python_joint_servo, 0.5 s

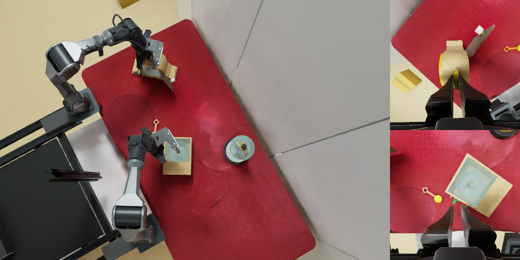R joints 61 104 -69 -16 58 65, 219 -32 136, 21 -3 -98, 6 -100 5, 14. L joints 10 101 -74 -9 61 52, 357 321 171, 13 -10 -99, -64 -77 -1, 9. Camera 283 -223 1397, 8 14 -99, 88 -48 0
right.servo_j([1.070, 1.809, -1.213, -0.287, 1.017, 1.126])
right.gripper.move(0.014)
left.servo_j([0.170, 1.754, -1.286, -0.163, 1.067, 0.904])
left.gripper.move(0.009)

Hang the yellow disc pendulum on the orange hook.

right.servo_j([1.058, 1.964, -1.433, -0.171, 1.085, 0.647])
right.gripper.move(0.021)
left.servo_j([0.167, 1.753, -1.284, -0.167, 1.072, 0.898])
left.gripper.move(0.000)
